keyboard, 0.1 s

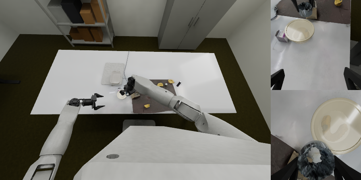R -71 811 269, -26 94 -22, -64 1 77, 50. L -292 759 173, 79 58 20, 25 -1 -97, 89. Base. Head 0 69. Camera 894, 0 94 35, 100 0 0

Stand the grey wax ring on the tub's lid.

R> a16 r3 s1 e1 x6
